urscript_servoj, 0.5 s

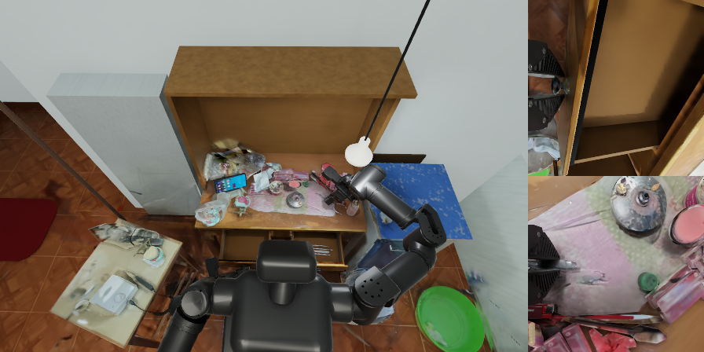R joints -77 -58 74 -103 -65 73 21, 500 -239 46, 18 24 -95, 78 -62 -1, 12. L joints 63 23 14 -145 61 41 3, 189 147 -72, 49 -50 -71, 0 -82 58, 20. Camera -128 31 1230, 54 3 -84, 3 -100 -2
servoj([-1.3393, -1.0150, 1.2856, -1.8015, -1.1285, 1.2785, 0.3697]) # right
rq_move(227) # right
servoj([1.1041, 0.4095, 0.2508, -2.5220, 1.0687, 0.7204, 0.0588]) # left
rq_move(209) # left

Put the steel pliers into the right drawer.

servoj([-1.3564, -1.0193, 1.2755, -1.8113, -1.1360, 1.2882, 0.3721]) # right
rq_move(255) # right
rq_move(242) # left
